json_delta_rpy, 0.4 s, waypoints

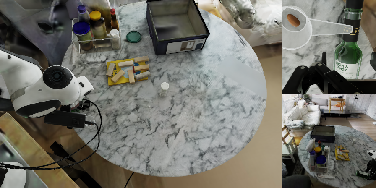R 352 27 36, -3 24 -97, -57 80 21, 74. Camera 300 -388 774, 35 29 -89, 64 -77 1

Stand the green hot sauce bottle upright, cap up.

{"arm": {"position": {"x": 6.4, "y": 6.8, "z": -11.0}, "rotation": {"roll": 0.9, "pitch": -0.2, "yaw": -1.0}}}
